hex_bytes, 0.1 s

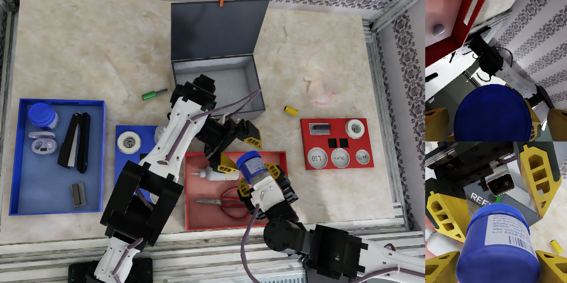R 231 676 77, -30 49 82, 77 -39 51, 55. L 213 693 123, 86 25 -45, 48 -69 54, 76. Camera 860, 18 96 22, 98 -19 0

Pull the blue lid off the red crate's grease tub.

800800800800800800D708077FD8018008008002C0
